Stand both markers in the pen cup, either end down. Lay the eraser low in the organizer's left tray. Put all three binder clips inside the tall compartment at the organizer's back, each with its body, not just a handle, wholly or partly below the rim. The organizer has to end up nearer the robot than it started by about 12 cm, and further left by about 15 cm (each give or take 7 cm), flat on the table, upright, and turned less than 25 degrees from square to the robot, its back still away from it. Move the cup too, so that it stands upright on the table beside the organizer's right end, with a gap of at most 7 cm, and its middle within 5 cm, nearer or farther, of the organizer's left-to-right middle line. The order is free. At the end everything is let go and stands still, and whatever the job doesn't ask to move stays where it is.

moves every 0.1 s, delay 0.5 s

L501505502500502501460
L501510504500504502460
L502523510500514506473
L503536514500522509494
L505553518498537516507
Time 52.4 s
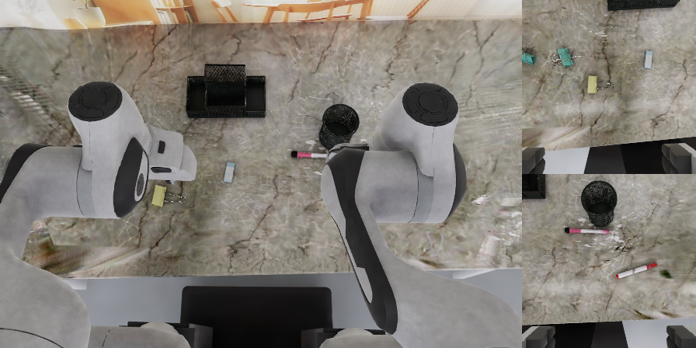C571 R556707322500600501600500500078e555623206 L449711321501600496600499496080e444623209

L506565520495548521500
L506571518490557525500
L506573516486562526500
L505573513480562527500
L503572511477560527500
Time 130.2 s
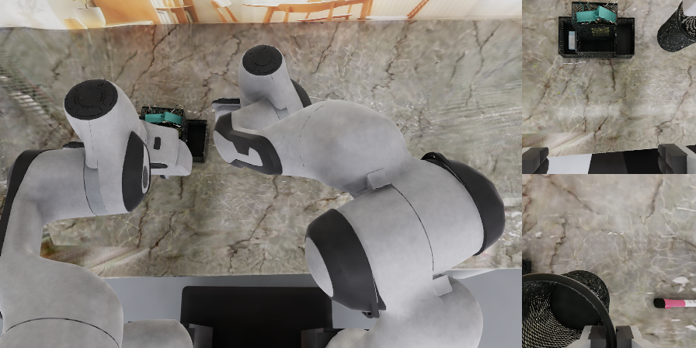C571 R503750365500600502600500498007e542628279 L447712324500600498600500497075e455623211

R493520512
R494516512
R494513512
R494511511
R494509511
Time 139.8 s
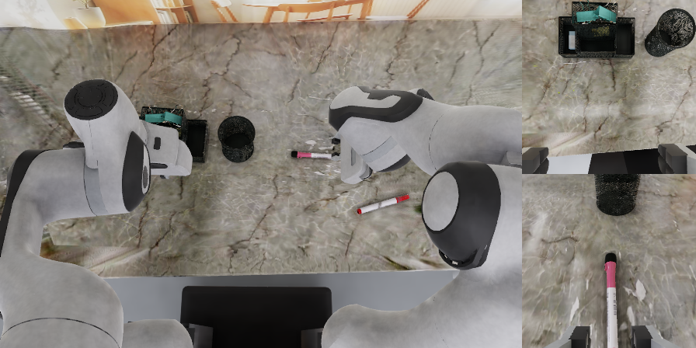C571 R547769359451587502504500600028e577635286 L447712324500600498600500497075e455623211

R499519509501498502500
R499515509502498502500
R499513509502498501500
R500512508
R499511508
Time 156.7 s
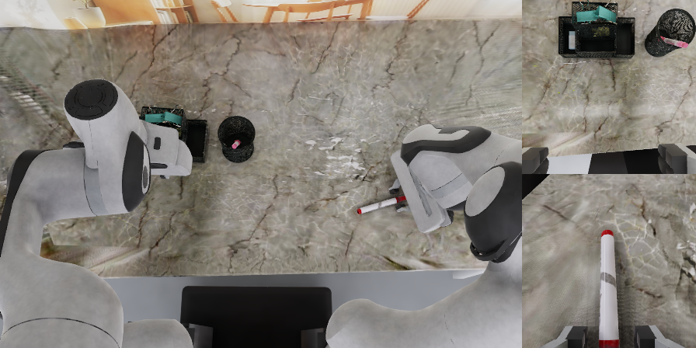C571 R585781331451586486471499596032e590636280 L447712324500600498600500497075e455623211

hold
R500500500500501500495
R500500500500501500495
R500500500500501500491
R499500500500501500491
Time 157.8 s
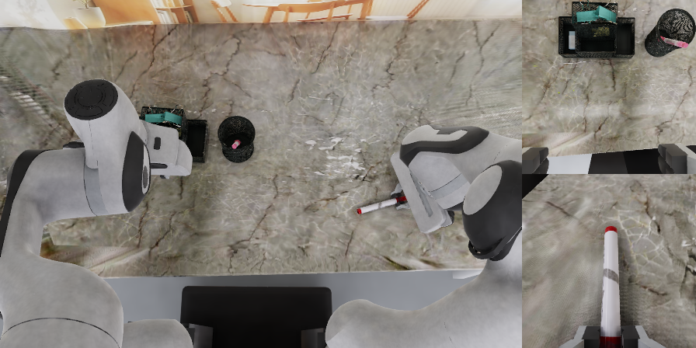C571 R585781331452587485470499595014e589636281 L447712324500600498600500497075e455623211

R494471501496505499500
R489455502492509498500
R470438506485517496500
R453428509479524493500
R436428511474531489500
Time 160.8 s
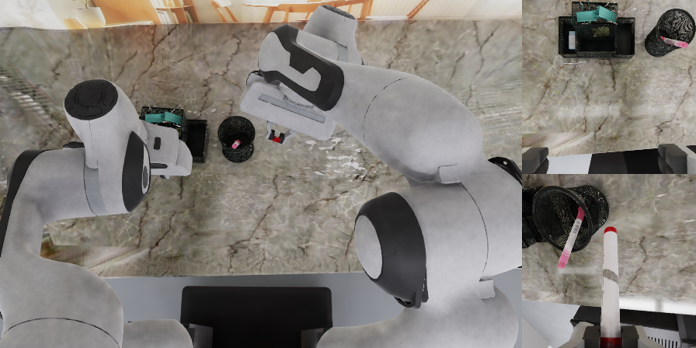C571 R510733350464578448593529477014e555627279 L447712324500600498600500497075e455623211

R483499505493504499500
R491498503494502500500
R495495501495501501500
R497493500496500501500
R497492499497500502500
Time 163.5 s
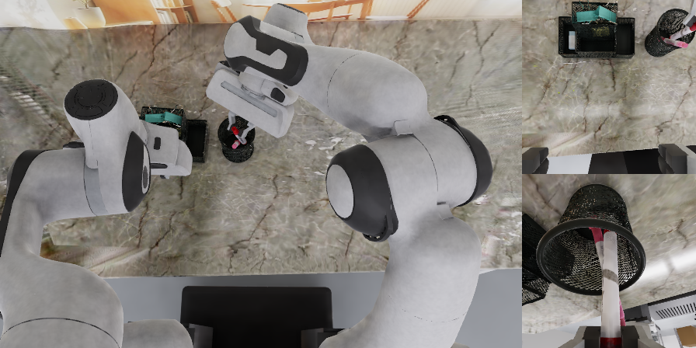C571 R489748360461568437584499446014e550646301 L447712324500600498600500497075e455623211

R502506506505497499500
R502506505505497498500
R502506504505497498500
R502506504505497498500
R501505503504498499500
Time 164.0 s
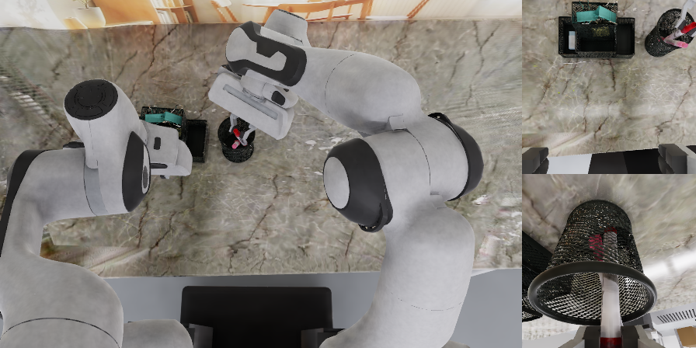C571 R489754362461567437584499446014e550650305 L447712324500600498600500497075e455623211

R501503502503498500500
hold
hold
hold
hold
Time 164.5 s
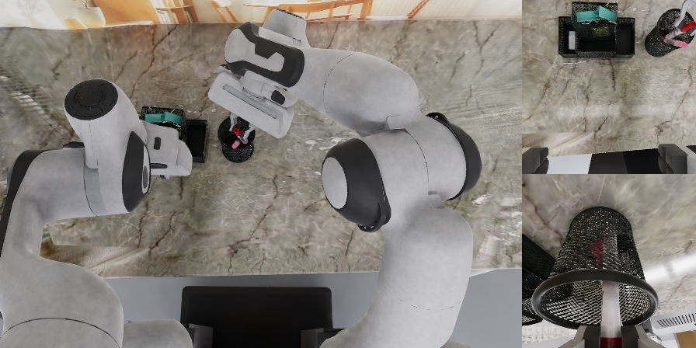C571 R489754363462569438585499447014e550650305 L447712324500600498600500497075e455623211

hold
hold
R500499499500501500515
R500499499500501500515
R500499499500501500510
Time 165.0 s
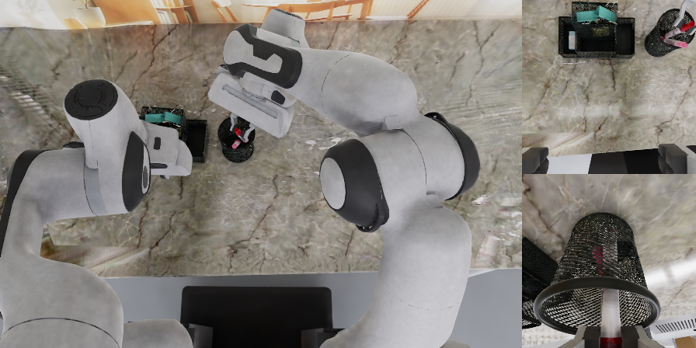C571 R489755364463571439586501449014e549650305 L447712324500600498600500497075e455623211

hold
hold
hold
hold
R500499498
R501493500
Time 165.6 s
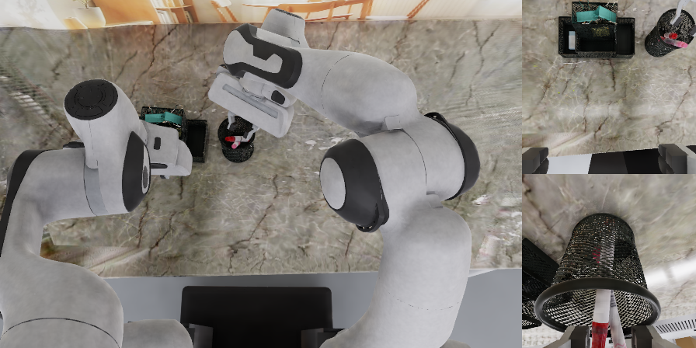C571 R489755364463571440586501449029e549650305 L447712324500600498600500497075e455623211

R502488502
R504471506
R506456508
R505444506498500500540
R503439503498500500540
R501445501497500500538
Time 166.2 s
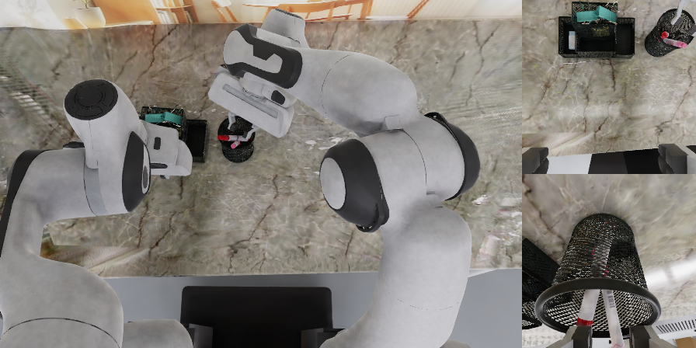C571 R489755364463571440586501449026e549650305 L447712324500600498600500497075e455623211

R500453499497500500516
R499466498497501500506
R499476498497501500500
R499485498496501500500
R499490498496500501500
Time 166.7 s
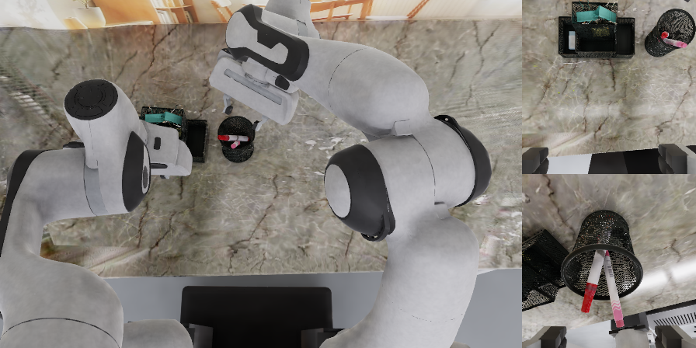C571 R491742366464572441586502449067e550645301 L447712324500600498600500497075e455623211

R499493498496500501500
R499493499496500501500
R499493499496500501500
R499493499497501501500
R499494500
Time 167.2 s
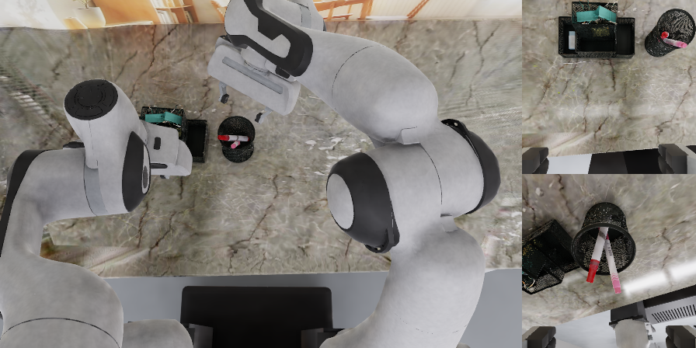C571 R491732366464573442586501449077e550641297 L447712324500600498600500497075e455623211

R499496501
R499498501
hold
hold
R499502500
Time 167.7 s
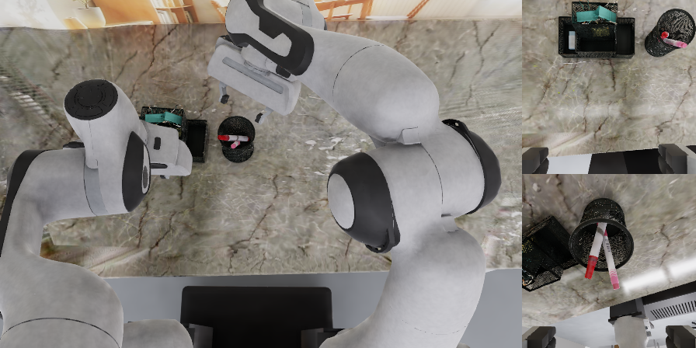C571 R491731366464572440586501449077e550641297 L447712324500600498600500497075e455623211

R499502500
R500502500
R500502500
R500502501
hold
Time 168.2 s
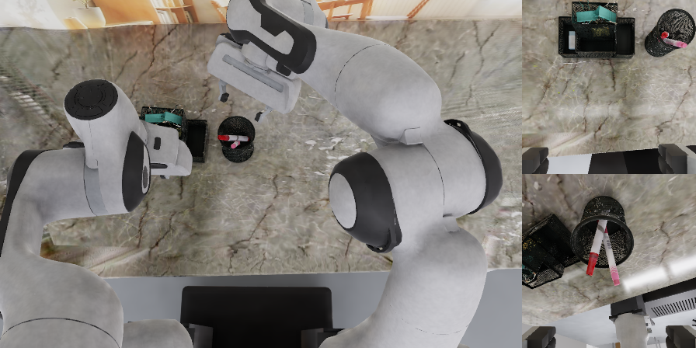C571 R491730366463571440585500448077e551641297 L447712324500600498600500497075e455623211

hold
hold
hold
hold
hold
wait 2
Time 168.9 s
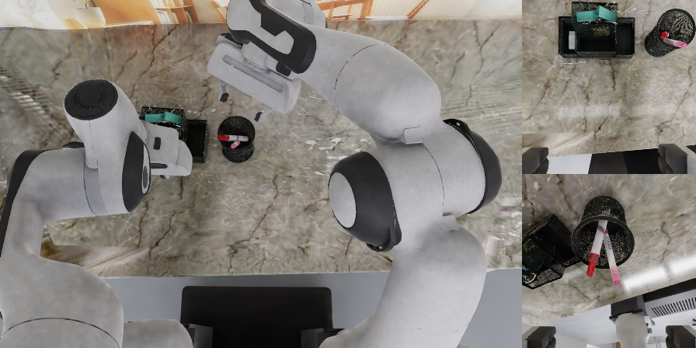C571 R491730366463571440585500448077e551641297 L447712324500600498600500497075e455623211

done
